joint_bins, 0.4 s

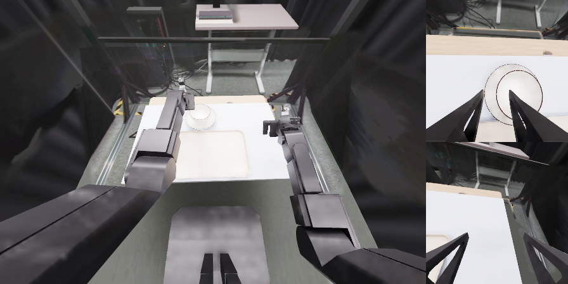R joints -7 9 0 -87 1 1 33, 617 -273 137, 87 -9 -49, -1 -98 17, 99. L joints 36 3 -3 52 5 4 -53, 740 154 114, 57 -7 -82, 0 -100 9, 45. Torso joints 60. Base. Camera 219 27 630, 50 -1 -87, 0 -100 1

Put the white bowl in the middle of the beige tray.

128 128 128 128 128 128 128 253 129 128 127 125 128 128 133 116 128 128 128 128
